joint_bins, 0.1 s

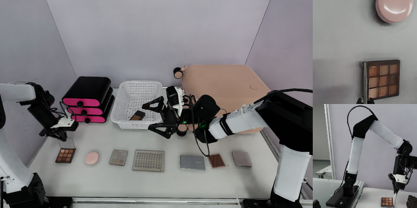R joints 50 109 53 79 -53 19, 196 29 304, -24 94 25, 97 25 -1, 91. L joints 14 104 67 -66 15 103, 265 423 82, -14 -30 -94, -99 -1 15, 2. Camera -166 0 682, 75 1 -67, 1 -100 0

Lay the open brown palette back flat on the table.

128 128 128 128 128 128 255 128 128 128 128 128 128 79
